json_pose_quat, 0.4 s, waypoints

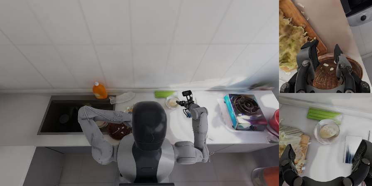R 459 -352 292, 78 20 -59, 24 -97 -2, 121. L 230 55 123, -11 -20 -97, -88 47 0, 29. Camera -147 36 1379, 53 -1 -85, -1 -100 0
{"right": {"position": [0.459, -0.352, 0.292], "rotation": [0.064, -0.885, -0.102, -0.449], "gripper": 0.121}, "left": {"position": [0.230, 0.055, 0.123], "rotation": [0.100, 0.510, -0.852, 0.058], "gripper": 0.029}}

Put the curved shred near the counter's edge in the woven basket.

{"left": {"position": [0.208, -0.050, 0.099], "rotation": [0.079, 0.470, -0.878, 0.039], "gripper": 0.031}}
